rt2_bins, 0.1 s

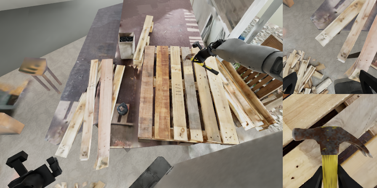R 458 -775 153, 49 3 -87, 8 -100 1, 23. L 446 259 323, 56 -9 -82, -16 -99 0, 90. Base. Head -42 60. Camera 185 5 912, 37 -34 -87, -68 -74 0

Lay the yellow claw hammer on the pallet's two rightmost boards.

0 122 131 128 130 129 122 255 128 128 128 128 128 128 2 128 128 128 128 128
